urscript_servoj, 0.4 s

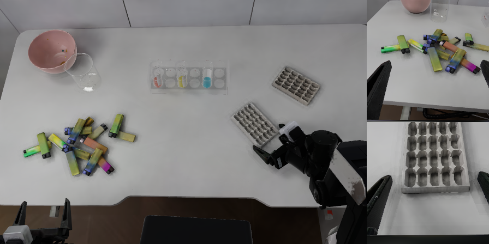R joints 7 114 -9 -73 29 -16, 330 -210 18, 67 55 -51, 63 -77 0, 94. L joints 3 1 -1 3 2 -4, 116 340 122, 99 7 -8, 8 -100 6, 95. Camera 8 -15 868, 40 5 -92, 3 -100 -4
servoj([0.1201, 1.9818, -0.1541, -1.2790, 0.5006, -0.2733]) # right
rq_move(2) # right
servoj([0.0452, 0.0187, -0.0128, 0.0472, 0.0422, -0.0742]) # left
rq_move(0) # left

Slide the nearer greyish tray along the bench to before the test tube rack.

servoj([0.1197, 1.9869, -0.1504, -1.2806, 0.4951, -0.2686]) # right
rq_move(82) # right
